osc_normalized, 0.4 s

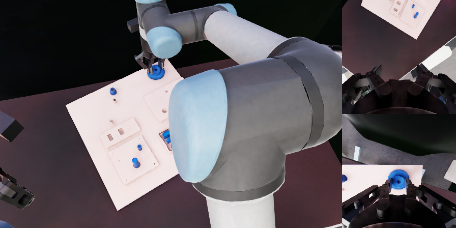R 724 -83 41, 0 0 -100, 31 -95 0, 31. L 328 248 289, -3 0 -100, -68 -74 2, 85. Camera 154 2 753, 47 -11 -88, -23 -97 0

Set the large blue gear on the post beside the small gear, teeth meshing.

[0.002, 0.000, 0.067, 0.001, -0.006, -0.001, 1.00, 0.000, 0.000, 0.000, 0.000, 0.000, 0.000, -1.00]
